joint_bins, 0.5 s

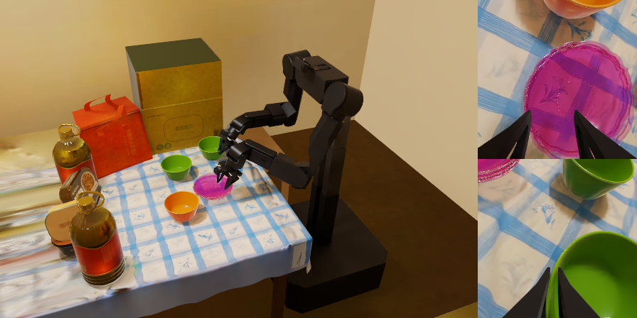R joints 6 20 3 -104 -9 23 45, 393 -227 66, 71 22 -67, 48 -85 23, 8. L joints 27 -1 -43 86 17 70 -75, 470 57 86, 43 -2 -90, 41 -88 22, 47. Camera 908 1487 1243, -28 -78 -56, -94 34 0

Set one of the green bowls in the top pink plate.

108 114 145 111 124 132 165 0 142 118 148 114 155 87 157 123
